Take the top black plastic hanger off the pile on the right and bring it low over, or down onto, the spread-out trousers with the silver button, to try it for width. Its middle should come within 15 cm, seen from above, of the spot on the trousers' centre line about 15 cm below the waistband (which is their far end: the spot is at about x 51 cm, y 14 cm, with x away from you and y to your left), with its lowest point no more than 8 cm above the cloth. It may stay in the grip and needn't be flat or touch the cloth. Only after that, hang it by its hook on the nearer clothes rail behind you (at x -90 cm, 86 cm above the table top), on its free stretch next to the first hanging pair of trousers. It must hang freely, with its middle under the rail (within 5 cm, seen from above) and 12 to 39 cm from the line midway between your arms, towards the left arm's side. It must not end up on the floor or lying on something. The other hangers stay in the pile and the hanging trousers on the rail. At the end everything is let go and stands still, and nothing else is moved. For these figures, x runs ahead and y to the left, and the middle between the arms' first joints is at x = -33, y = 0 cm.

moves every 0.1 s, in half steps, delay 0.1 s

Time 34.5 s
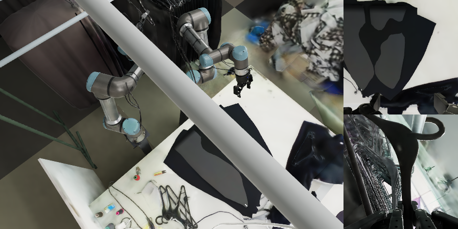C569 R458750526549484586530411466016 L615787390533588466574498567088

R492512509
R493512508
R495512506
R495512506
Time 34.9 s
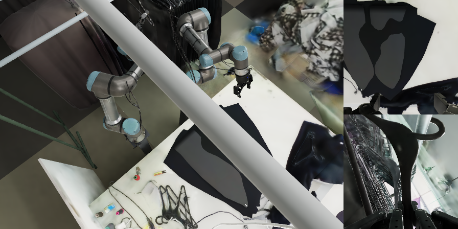C569 R457752527549484586530411466016 L615787390533588466574498567088

R495510504
R495510504
R497508502
R497508502
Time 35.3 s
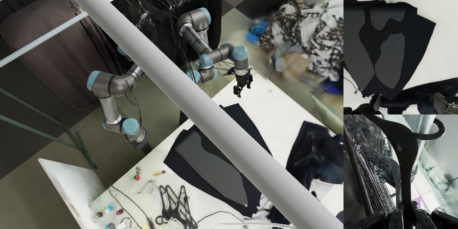C569 R457753528549483586530411466016 L615787390533588466574498567088

R497508502
R498508501
R498508501
R498510501
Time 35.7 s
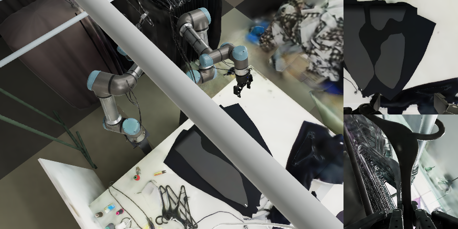C569 R456754528549483586530411466016 L615787390533588466574498567088

R498510501
R498510501
R498510501
R498510501
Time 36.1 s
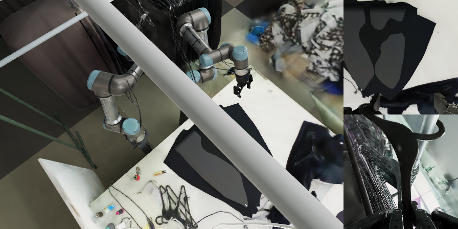C569 R456755528549483586530411466016 L615787390533588466574498567088

R498510501
R498510501
R498508501
R500506500
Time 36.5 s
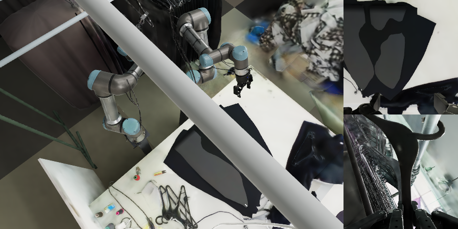C569 R456756528549483586530411466016 L615787390533588466574498567088

R500506500
R500504500
hold
hold
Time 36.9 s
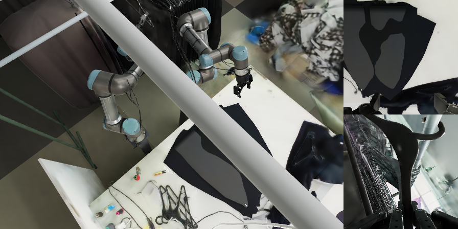C569 R456756528549483586530411466016 L615787390533588466574498567088

hold
hold
R500500500500500500528
R500500500500500500528
R500500500500500500528
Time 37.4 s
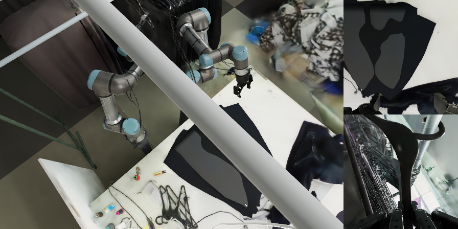C569 R456756528549483586530411466016 L615787390533588466574498567088

R500500500500500500528
R500500500500500500525
R500500500500500500508
hold
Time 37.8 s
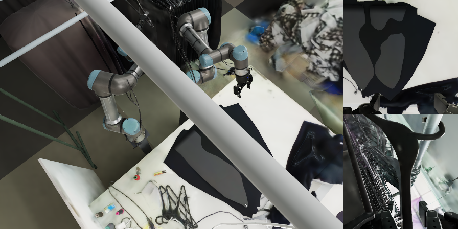C569 R456756528549483586530411466044 L615787390533588466574498567088

hold
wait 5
R497494492500500500517
R494488485500500500517
R485474466500500500517
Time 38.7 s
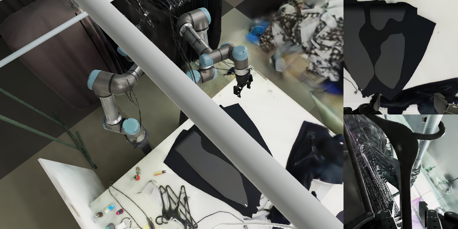C569 R456756528549484586530411466044 L615787390533588466574498567088

R476458448500500500517
R468442427500500500535
R462428409500500500527
R459426406500500500527
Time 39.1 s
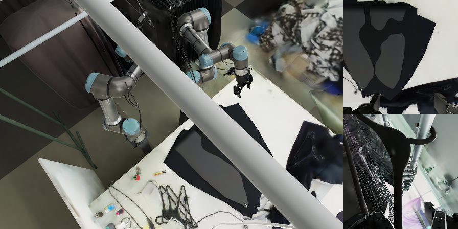C569 R454752523549484586530411466061 L615787390533588466574498567088

R459426406502500499527
R467440422502500499517
R473452438
R483468458
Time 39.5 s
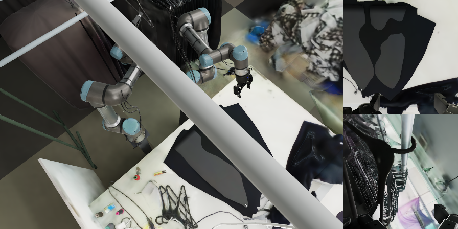C569 R449743511549483586529411466088 L615787390533588466574498567088

R490480473
R494488485
R496492491
R498494494
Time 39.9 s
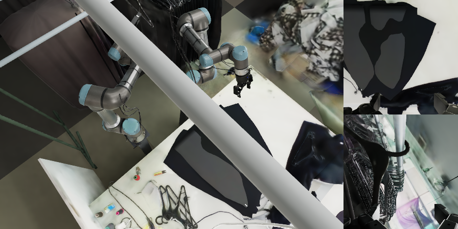C569 R447741509549483586529411466088 L615787390533588466574498567088

R499496496
hold
hold
hold
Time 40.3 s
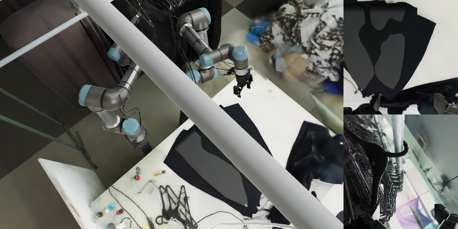C569 R447741508549483586529411466088 L615787390533588466574498567088

hold
hold
hold
hold
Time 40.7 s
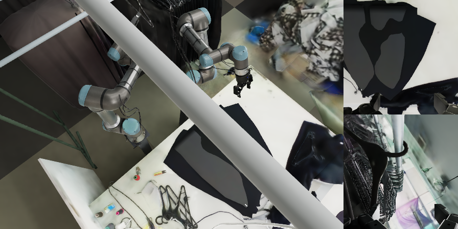C569 R447741508549483586529411466088 L615787390533588466574498567088

hold
hold
hold
hold
